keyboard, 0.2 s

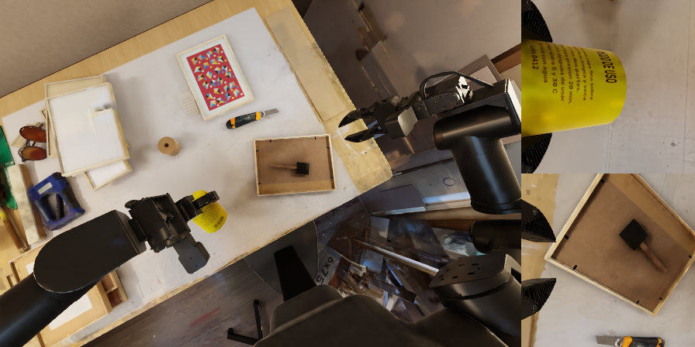R 278 585 207, -51 86 -3, -54 -29 79, 40. L -186 598 -35, 6 99 8, -84 10 -53, 92. Camera 701, 0 99 11, 100 0 0

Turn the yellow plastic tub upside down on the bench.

R> a2 f3 s15 i2 q7 l4 x1 L> d7 r1 w4 i6 e1 j3 x20
